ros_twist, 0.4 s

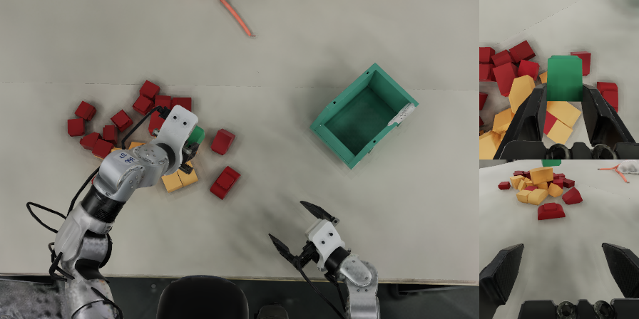R 253 -126 56, 63 71 -30, 74 -67 -4, 82. L 392 68 108, 51 -32 -80, -51 -86 1, 31. Camera 45 -40 1227, 27 1 -96, 3 -100 0

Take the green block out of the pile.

right_twist: {linear: {x: 0.000, y: 0.000, z: 0.000}, angular: {x: 0.00, y: 0.00, z: 0.00}}
right_gripper: {position: 0.082}
left_twist: {linear: {x: -0.041, y: -0.131, z: -0.021}, angular: {x: -0.01, y: 0.01, z: -0.48}}
left_gripper: {position: 0.000}
